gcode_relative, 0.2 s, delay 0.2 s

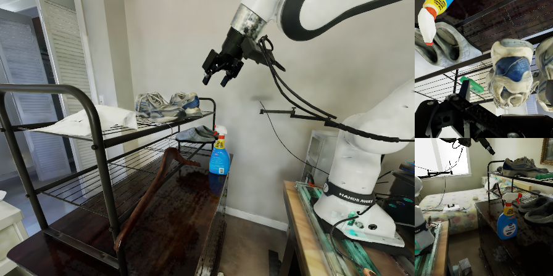R 498 75 454, 56 -29 -78, 44 90 -2, 88. Camera 324 576 405, 34 -90 -28, -93 -36 4

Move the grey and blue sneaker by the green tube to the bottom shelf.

G91 G1 X-0.5 Y-0.1 Z-1.4 A0.1 B0.1 C0.1 S88.2
